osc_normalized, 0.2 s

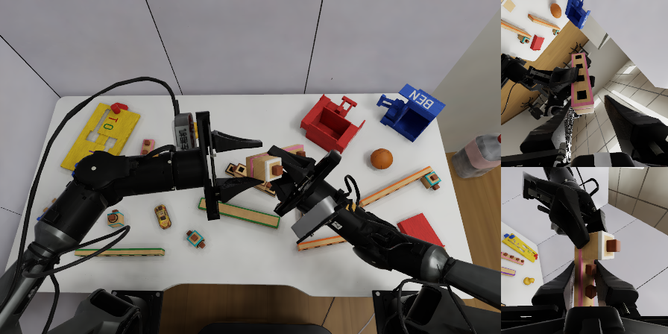R 234 -8 370, 58 77 26, 27 -48 84, 31. L 215 19 406, 17 -97 -14, 76 4 65, 52. Camera 12 8 854, 40 3 -92, 0 -100 -4

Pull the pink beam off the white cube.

[-0.004, 0.002, -0.002, 0.000, 0.000, 0.000, 1.00, 0.000, 0.000, 0.000, -0.005, 0.001, 0.005, -0.04]
